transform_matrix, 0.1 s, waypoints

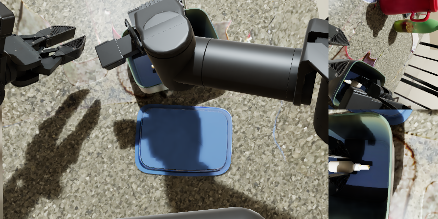R 476 -38 24, 7 -17 -98, 94 35 0, 30. L 468 157 145, 56 -63 -54, -68 -72 14, 27. Camera 145 4 894, 23 -3 -97, -1 -100 2
right matrix: -0.347 0.935 0.068 0.476 0.920 0.354 -0.169 -0.038 -0.183 0.004 -0.983 0.024; gripper: 0.030
left matrix: 0.475 -0.679 0.560 0.468 -0.287 -0.721 -0.630 0.157 0.832 0.139 -0.538 0.145; gripper: 0.027

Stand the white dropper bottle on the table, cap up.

right matrix: -0.340 0.938 0.071 0.475 0.924 0.348 -0.162 -0.037 -0.177 0.011 -0.984 0.020; gripper: 0.014
left matrix: 0.475 -0.679 0.560 0.468 -0.286 -0.721 -0.631 0.156 0.832 0.139 -0.537 0.145; gripper: 0.028
